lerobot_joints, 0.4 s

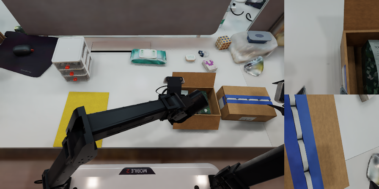R joints -54 109 98 -74 -42 -136, 315 -545 159, 55 33 -76, 83 -21 51, 88. L joints -67 128 114 -51 -42 -54, 319 -124 125, 70 -2 -71, -3 -100 0, 26. Camera 0 -4 704, 50 -1 -86, -1 -100 1
{"right_j1.pos": -54.4, "right_j2.pos": 108.9, "right_j3.pos": 97.9, "right_j4.pos": -73.6, "right_j5.pos": -41.6, "right_j6.pos": -136.3, "right_grip.pos": 100, "left_j1.pos": -66.6, "left_j2.pos": 128.0, "left_j3.pos": 113.8, "left_j4.pos": -50.6, "left_j5.pos": -41.8, "left_j6.pos": -54.3, "left_grip.pos": 30}

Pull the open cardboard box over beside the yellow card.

{"right_j1.pos": -53.9, "right_j2.pos": 114.7, "right_j3.pos": 107.0, "right_j4.pos": -78.5, "right_j5.pos": -36.4, "right_j6.pos": -142.0, "right_grip.pos": 100, "left_j1.pos": -66.5, "left_j2.pos": 136.2, "left_j3.pos": 126.5, "left_j4.pos": -58.5, "left_j5.pos": -40.3, "left_j6.pos": -56.2, "left_grip.pos": 30}
